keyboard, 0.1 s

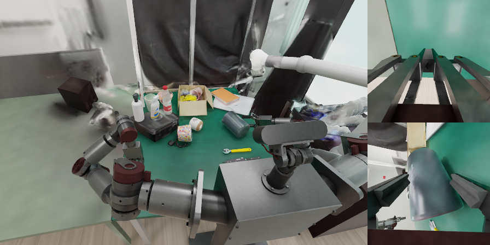R 444 918 972, -80 40 45, 43 90 -3, 81. L -259 856 531, 1 100 -2, 99 -1 12, 0. Camera 1004, -1 69 72, 100 1 0

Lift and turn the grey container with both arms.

R> a6 s4 q1
